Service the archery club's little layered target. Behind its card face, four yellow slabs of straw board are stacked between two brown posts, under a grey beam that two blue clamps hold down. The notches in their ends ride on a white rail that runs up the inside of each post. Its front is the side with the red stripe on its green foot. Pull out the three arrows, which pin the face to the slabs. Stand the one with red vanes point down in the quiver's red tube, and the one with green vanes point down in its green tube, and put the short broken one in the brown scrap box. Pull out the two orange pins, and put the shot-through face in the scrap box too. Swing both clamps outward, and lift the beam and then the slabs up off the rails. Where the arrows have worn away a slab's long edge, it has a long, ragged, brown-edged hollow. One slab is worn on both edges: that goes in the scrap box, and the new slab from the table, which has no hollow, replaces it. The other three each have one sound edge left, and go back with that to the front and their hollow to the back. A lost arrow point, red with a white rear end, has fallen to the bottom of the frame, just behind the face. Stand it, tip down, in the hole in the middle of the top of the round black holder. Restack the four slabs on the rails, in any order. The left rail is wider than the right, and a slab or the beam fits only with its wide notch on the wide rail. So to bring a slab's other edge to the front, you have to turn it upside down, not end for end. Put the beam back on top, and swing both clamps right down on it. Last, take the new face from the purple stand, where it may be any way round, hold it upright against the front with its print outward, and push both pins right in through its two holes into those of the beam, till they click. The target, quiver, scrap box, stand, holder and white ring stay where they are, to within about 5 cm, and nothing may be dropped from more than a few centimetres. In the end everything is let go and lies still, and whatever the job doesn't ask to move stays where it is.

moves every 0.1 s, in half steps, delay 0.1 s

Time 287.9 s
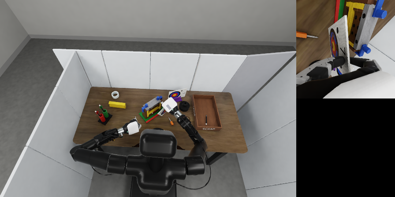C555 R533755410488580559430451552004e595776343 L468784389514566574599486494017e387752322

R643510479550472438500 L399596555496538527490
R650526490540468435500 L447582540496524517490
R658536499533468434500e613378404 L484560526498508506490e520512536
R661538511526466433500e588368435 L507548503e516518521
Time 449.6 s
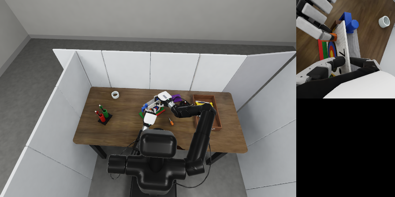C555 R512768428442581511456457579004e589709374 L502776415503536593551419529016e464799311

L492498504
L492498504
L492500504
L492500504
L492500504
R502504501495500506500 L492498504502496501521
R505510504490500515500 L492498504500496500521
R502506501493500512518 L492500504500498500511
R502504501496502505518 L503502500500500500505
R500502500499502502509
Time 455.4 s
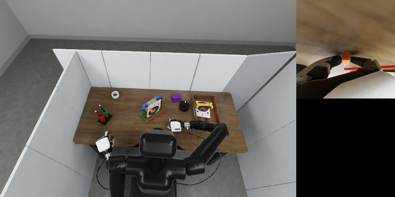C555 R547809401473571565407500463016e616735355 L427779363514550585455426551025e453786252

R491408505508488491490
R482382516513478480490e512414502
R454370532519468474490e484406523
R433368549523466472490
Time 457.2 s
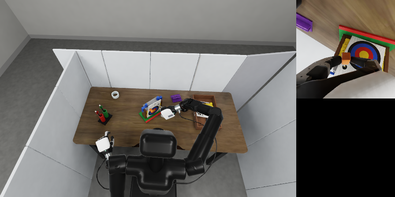C555 R529779417473568568427531439016e600711369 L427779363514550585455426551025e453786252

R496500505e488492506
Re492490504
hold
R496496502
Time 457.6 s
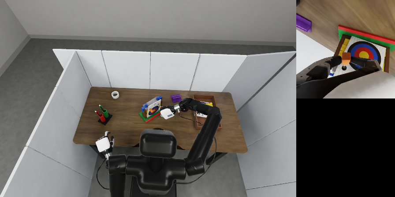C555 R529780417473569567427531439016e599711370 L427779363514550585455426551025e453786252

R496494502
R497496500
hold
hold
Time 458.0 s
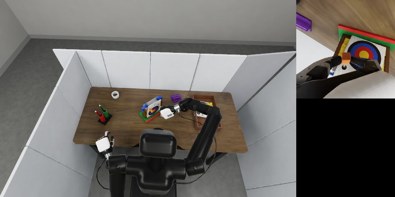C555 R528779417473568568427531439016e598710370 L427779363514550585455426551025e453786252

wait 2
R497500503
R497498507
R495498509
R495498509
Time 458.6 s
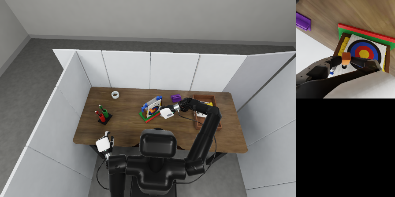C555 R528779418472568568427530439016e598710370 L427779363514550585455426551025e453786252

R496496505
R499492502
R500490500e492482501
R503490500e492480501
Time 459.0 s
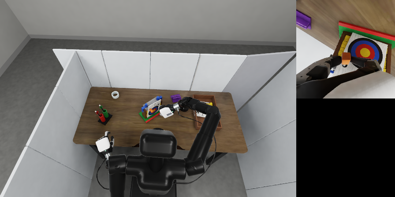C555 R527778419472568568426530440016e597710371 L427779363514550585455426551025e453786252

R502492501
hold
hold
hold
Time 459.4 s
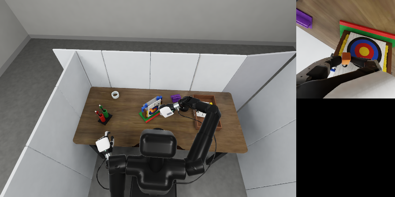C555 R527776419473568568427531439016e596707371 L427779363514550585455426551025e453786252

hold
R497500500
R495500503
R493500505
R492500507
R494502508
R492502509
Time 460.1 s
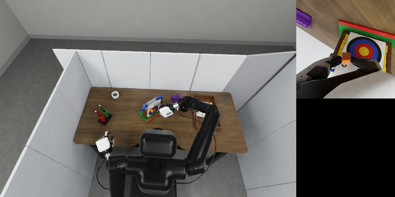C555 R527777420472569567427530439016e595708372 L427779363514550585455426551025e453786252

R500500500
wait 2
R501500506
R502500504
R505502504
R505502504
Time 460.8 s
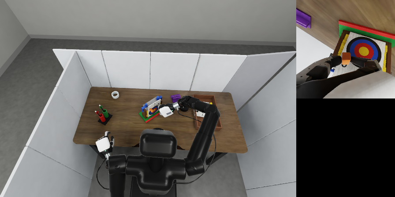C555 R527777420472569567427530439016e595708372 L428779363514550585455426551025e453786252

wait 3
R500502503
R498500506
R498500509
R495500509
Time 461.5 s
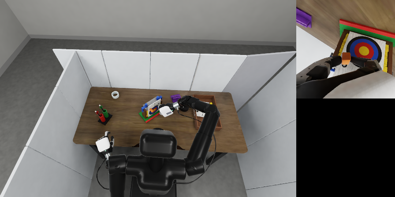C555 R526776421472568567427531439016e594708372 L428779363515550585455426551025e453786252

R494502511
R494502511
R498502506
R502502504
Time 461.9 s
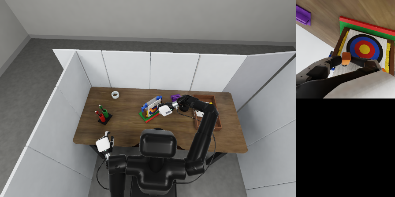C555 R525776422472568568427531439016e593708373 L428779363515550585455426551026e453786252

hold
hold
R498500506
R496500512
R495500509
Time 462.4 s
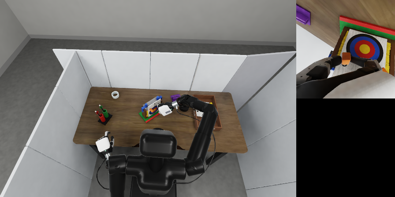C555 R524776423472568568427531439016e592708373 L428779363515550585455426551026e453786252

R495502509
R494502511
R495500509
R495500509
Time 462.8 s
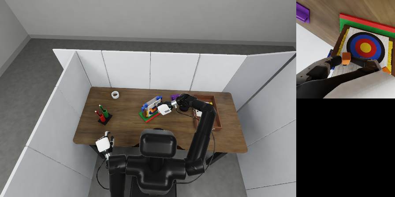C555 R523776425472568568427531439016e590709374 L428779363515550585455426551026e453786252

R493500512
R495500509
R494500511
R493500512
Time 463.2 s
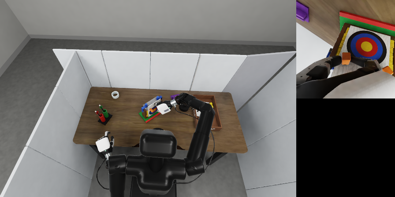C555 R522776426472568568427531439016e588709375 L428779363515550585455426551026e453786252

R494500511
R494500511e485494506
R494500511e482496506
R495502509
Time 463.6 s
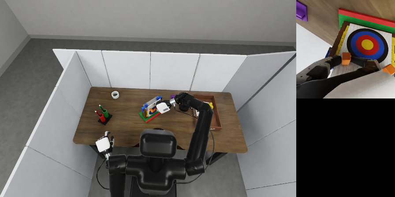C555 R521776428472568567427530439016e586710376 L428779363515550585455426551026e453786252

R498502506
R500500500
hold
hold
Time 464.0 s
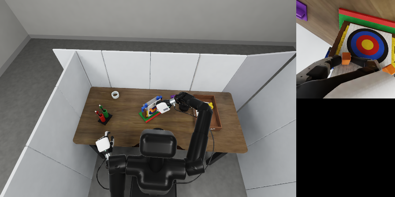C555 R521776428472569567427530438016e585710376 L428779363515550585455426551026e453786252

hold
hold
R500500503500500500522
R499500502499500502522
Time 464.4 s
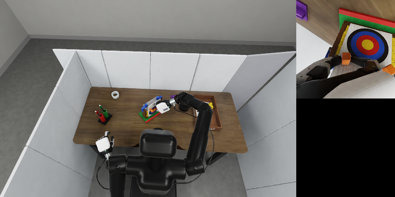C555 R521776428472569567427530439016e585709376 L428779363515550585455426551026e453786252

R500500500499498502514
R500502497500498500505
R498502496
R498500496
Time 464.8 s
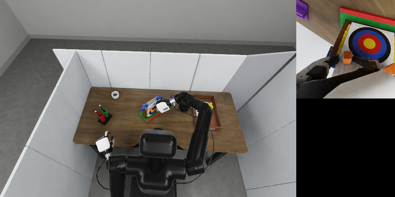C555 R521776429472568568426530439027e586709376 L428779363515550585455426551026e453786252

hold
R512494482
R524486463
R531476448487512516500
R534470445478528531500
R536478442468540543500
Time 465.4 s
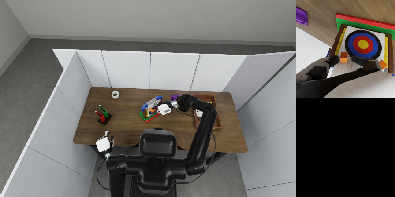C555 R523773422471570565422522442027e593708372 L428779363515550585455426551026e453786252

R537492438461544551500
R543506440460546553500
R544514443459546554500
R544520448457546553500
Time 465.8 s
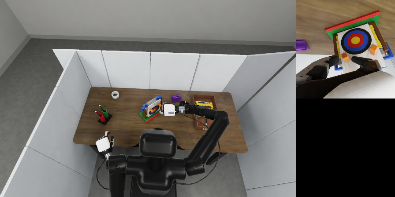C555 R529769412463573558408478468027e611715362 L428779363515550585455426551026e453786252

R543524453457546553500
R544532458457546553500e557596423
R543538463456546555500e547604420
R545542470455548556500
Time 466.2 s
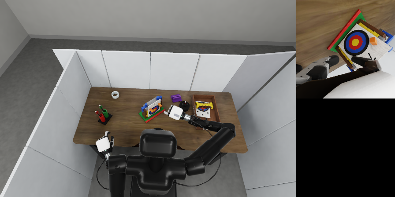C555 R536771405452572551420441508027e622729349 L428779363515550585455426551026e453786252

R545544472458548556500
R540544476459546554500
R539544480459546554500e504600418
R537542486460546555500e495604414
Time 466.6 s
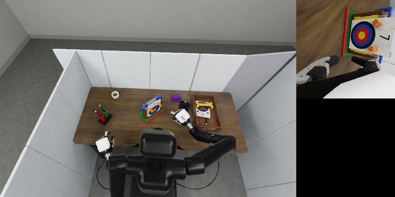C555 R545778402443566549457425550027e626747335 L428779363515550585455426551026e453786252

R536544488458546559500
R536546488458546556500
R539542490458548559500e371696319
R533528491472536541500
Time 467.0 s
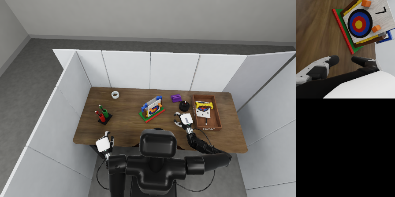C555 R550785402435557550503436576027e618771315 L428779363515550585455426551026e453786252

R532520492481526526500
R520510491493512512500e467532458
R504502495
R501496498
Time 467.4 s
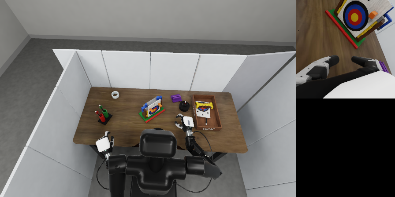C555 R554788401434553553520444580027e608784303 L428779363515550585455426551026e453786252

hold
hold
hold
hold
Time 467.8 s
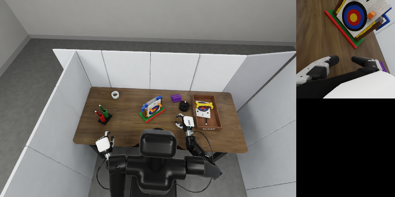C555 R554788401434553554520443580027e608784302 L428779363515550585455426551026e453786252

hold
hold
hold
hold
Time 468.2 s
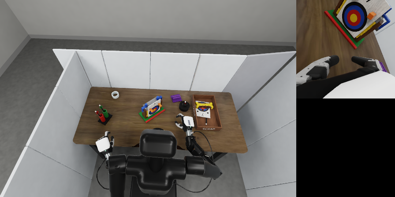C555 R554788401434553553519443580027e608784302 L428779363515550585455426551026e453786252

hold
hold
hold
hold
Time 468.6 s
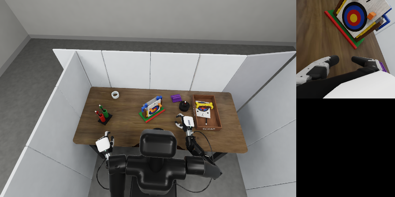C555 R554788401434553553519443580027e608784302 L428779363515550585455426551026e453786252

hold
hold
hold
hold
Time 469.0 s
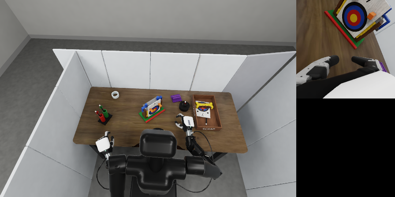C555 R554788401434553553519443580027e608784302 L428779363515550585455426551026e453786252

done
